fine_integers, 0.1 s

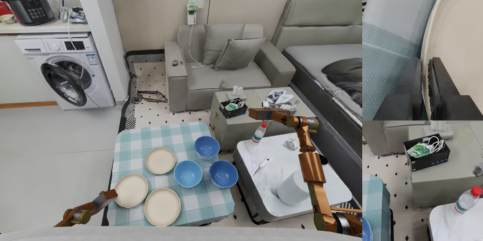R 740 -424 405, 81 1 -58, 2 -100 0, 84. L 398 367 32, 50 -29 -82, 41 -75 52, 3. Base. Camera 73 1 1056, 67 -1 -74, 0 -100 1
74028,-42375,40477,-27853,-181,-14301,8395,39792,36725,3155,25200,7651,5762,322,0,0,0

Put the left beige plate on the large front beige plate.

74033,-42380,40487,-27847,-182,-14317,8395,39706,36627,4354,25219,7682,5647,0,-2,-6,-3
